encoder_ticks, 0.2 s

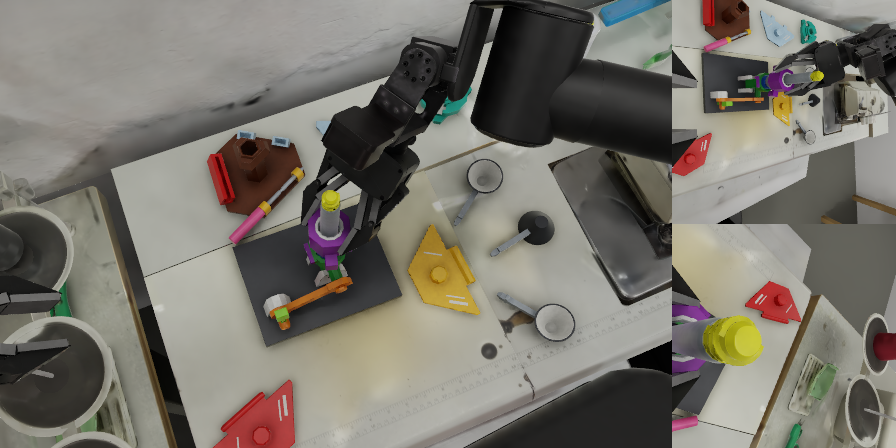R joints -51 -46 62 -108 -18 19 72, 360 -38 165, -31 64 -71, 89 46 3, 46. L joints 43 87 54 -130 51 28 -70, 318 223 334, -6 -71 -70, -100 9 0, 32. Camera 148 47 799, 32 -14 -94, -39 -92 0
1468,1527,2752,821,1838,2267,2863,46,2532,3042,2660,569,2623,2361,1248,32

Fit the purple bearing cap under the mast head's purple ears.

1470,1528,2753,824,1840,2264,2861,0,2532,3042,2660,569,2623,2361,1248,33
